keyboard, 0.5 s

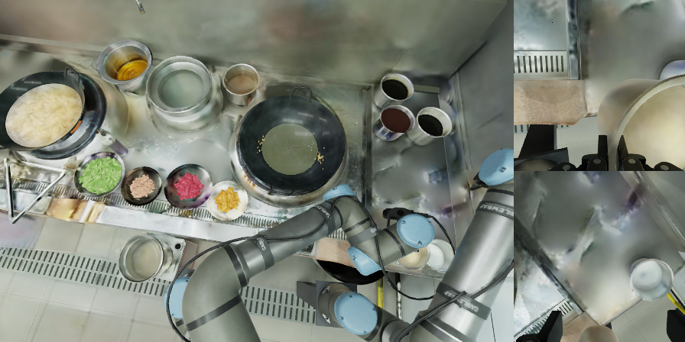R 653 725 183, 3 100 1, 70 -1 -71, 88. L 444 906 62, 27 96 -5, 95 -28 -15, 9. Camera 1207, 0 94 35, 100 0 0

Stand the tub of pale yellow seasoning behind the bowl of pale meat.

L> a87 r21 w134 q24 j1 x9
